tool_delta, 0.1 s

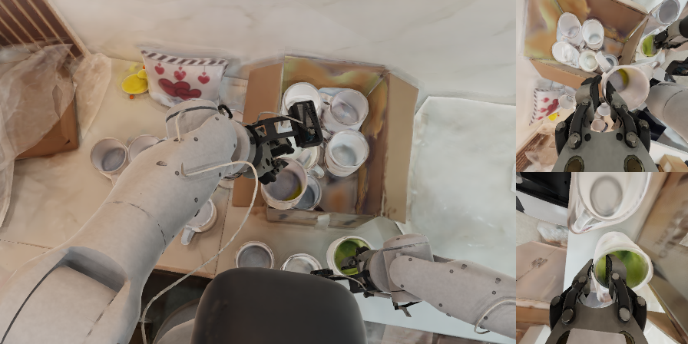R 196 1115 18, -21 98 -2, -17 -2 98, 20. L 39 909 207, 49 87 11, 25 -2 -97, 7. Camera 1228, 0 98 20, 100 0 0

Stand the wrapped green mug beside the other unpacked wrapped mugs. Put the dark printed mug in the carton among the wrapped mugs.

R494495529502500500480 L528506523501499499493
